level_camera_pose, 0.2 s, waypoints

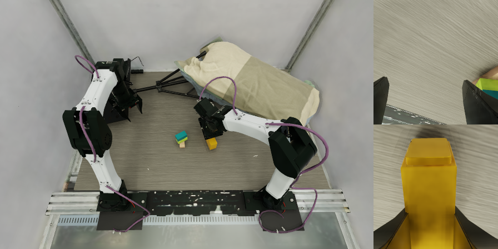R 85 803 392, -10 93 35, 95 -1 30, 32. L -257 709 457, 0 100 -1, 77 0 64, 62. Camera 854, -3 87 49, 100 3 0
R521701348490593535595499530032 L436677364500600499577500564062

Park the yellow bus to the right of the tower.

R521700348490593536596499529020 L436677364501600500577500564062
